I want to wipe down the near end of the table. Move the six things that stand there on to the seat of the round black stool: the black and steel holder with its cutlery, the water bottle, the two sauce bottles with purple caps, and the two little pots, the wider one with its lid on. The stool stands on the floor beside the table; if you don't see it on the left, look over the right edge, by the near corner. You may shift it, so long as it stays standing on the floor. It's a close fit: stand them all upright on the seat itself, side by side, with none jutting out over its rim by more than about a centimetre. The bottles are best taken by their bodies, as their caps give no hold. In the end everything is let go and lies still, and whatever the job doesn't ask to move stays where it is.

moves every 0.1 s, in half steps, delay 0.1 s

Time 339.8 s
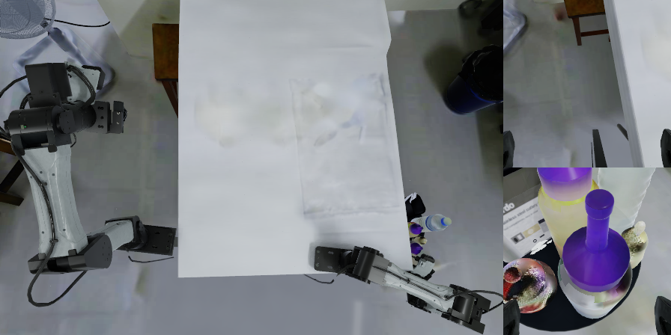C577 R666848240526560575594502466091 L422690328508588546599498487098

R488384480484482503500
R488374510477476506500
R493370528471474507500
R494368544467476508500
R496370545465480508500
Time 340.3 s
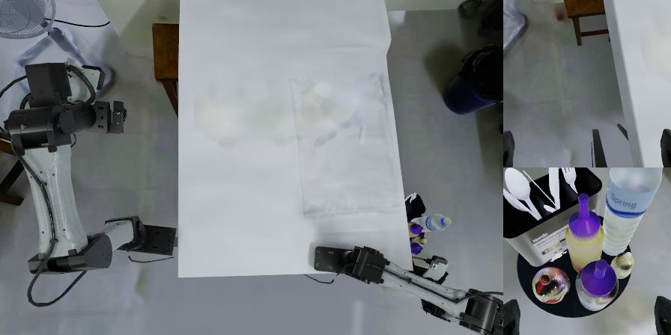C577 R664824241519565574597500476091 L422690328508588546599498487098

R494380538463490511500
R495390531466496512500
R494414521470502511500
R493432516473504511500
R491458504478506512500
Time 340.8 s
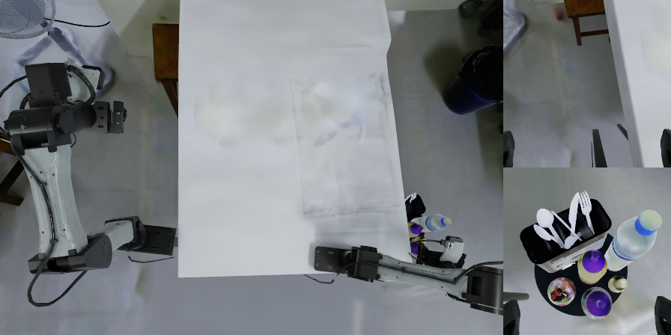C577 R664801251512575565599497485091 L422690328508588546599498487098

R491474497481506509500
R495486493485506507505
R496490491487504506500
R500492490489502504500
R504490489488502502500
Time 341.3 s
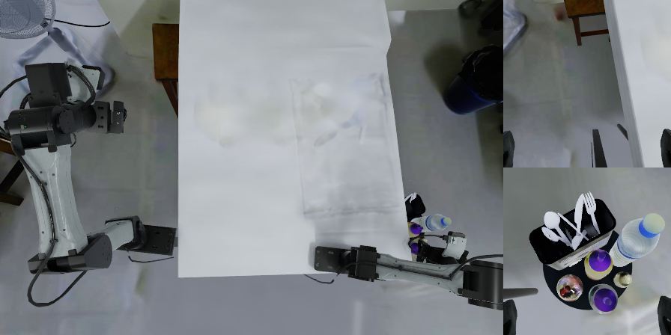C577 R662796252510579561599501483096 L422690328508588546599498487098

R506490491488500500500
R506490491488500500500
R506490491489500498500
R508488490489500498500
R508488490489500498500
R508488490489500498500
R508488490489500498500
R508488490489500498500
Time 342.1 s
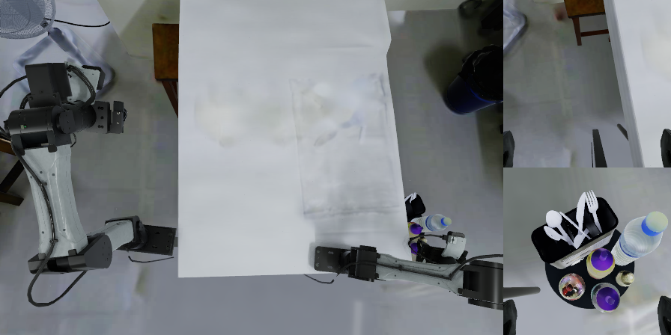C577 R662797252509579560599502483096 L422690328508588546599498487098

R507490493492500499500
R503496495494500501500
hold
hold
hold
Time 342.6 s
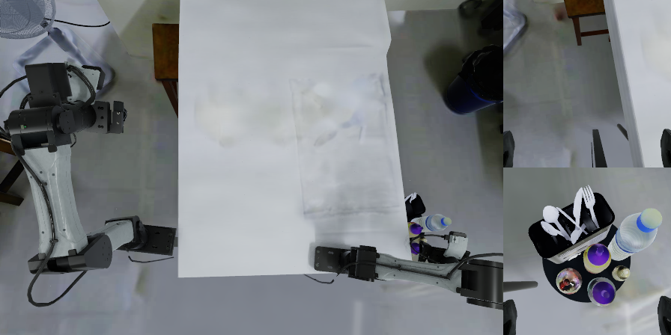C577 R662795251509581558599501483096 L422690328508588546599498487098

hold
hold
hold
hold
hold
